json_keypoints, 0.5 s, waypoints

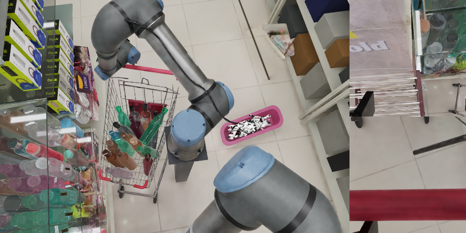R 255 -833 -240, -4 -10 -99, 96 -29 -1, 87. L 371 303 436, 48 0 -88, -3 -100 -2, 88. Camera 78 -1 1015, -5 -35 -94, -99 13 0
{"right": {"points": [260.4, -821.9, -121.0, 203.8, -818.0, -239.6, 306.7, -848.9, -241.1]}, "left": {"points": [312.8, 302.8, 541.3, 368.9, 249.0, 435.2, 372.3, 356.5, 437.1]}}

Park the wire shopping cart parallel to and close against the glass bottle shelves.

{"right": {"points": [286.5, -801.1, -119.4, 230.4, -798.1, -238.2, 334.6, -824.5, -239.5]}}
